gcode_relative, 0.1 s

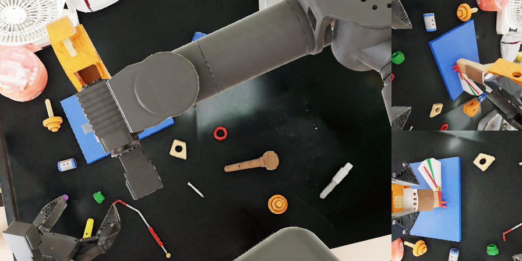R 412 57 134, 27 1 -96, 2 100 1, 41. L 303 165 68, 54 -60 -59, -56 -78 28, 108. Camera 190 1 928, 16 -8 -98, -46 -89 0

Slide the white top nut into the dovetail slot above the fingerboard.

T1 G91 G1 X0.2 Y-1.0 Z0.0 A-0.1 B0.0 C0.0 S0.0
